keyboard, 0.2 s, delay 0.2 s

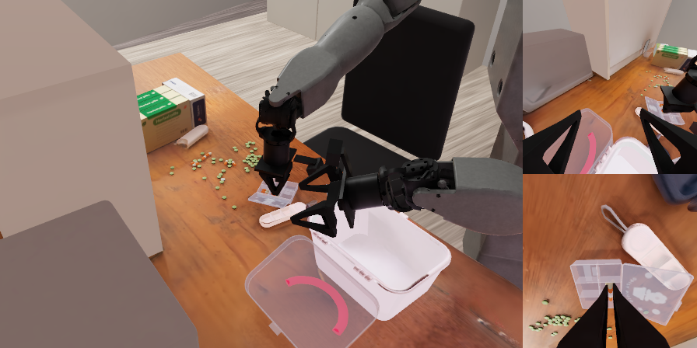R 32 757 908, 0 100 0, -34 0 -94, 7. L 72 603 688, -91 37 20, 22 1 97, 89. Camera 778, 0 62 79, 100 0 0

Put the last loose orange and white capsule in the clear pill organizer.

R> a2 r7 w2 z14 L> x1
